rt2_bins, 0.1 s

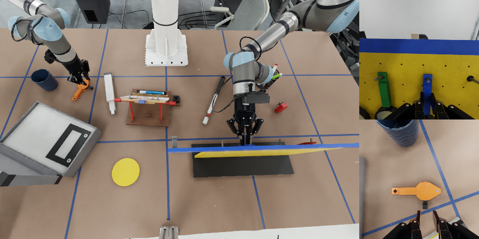R 280 -422 70, 0 0 -100, -93 36 0, 32. L 685 284 216, 91 -1 -41, -1 -100 0, 20. Camera 849 3 804, -41 7 -91, 6 100 5

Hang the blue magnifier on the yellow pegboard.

0 128 128 118 128 128 128 161 119 128 132 128 128 128 138
